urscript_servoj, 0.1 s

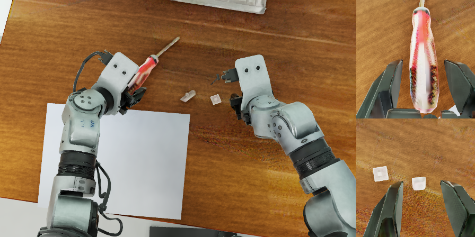R joints -68 -31 40 32 74 56 -20, 381 -109 48, 47 11 -87, 23 -97 0, 37. L joints -54 17 -1 44 12 31 -41, 408 114 21, 55 -43 -71, -60 -80 1, 45. Camera 143 9 855, 23 1 -97, 4 -100 0
servoj([-1.1822, -0.5444, 0.7009, 0.5643, 1.2921, 0.9803, -0.3573]) # right
rq_move(140) # right
servoj([-0.9471, 0.2993, -0.0138, 0.7677, 0.2144, 0.5488, -0.7167]) # left
rq_move(115) # left

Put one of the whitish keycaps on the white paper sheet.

servoj([-1.1838, -0.5354, 0.7703, 0.6107, 1.2041, 0.9177, -0.2210]) # right
rq_move(141) # right
servoj([-0.8962, 0.3408, -0.0317, 0.4805, 0.2216, 0.7784, -0.7956]) # left
rq_move(113) # left
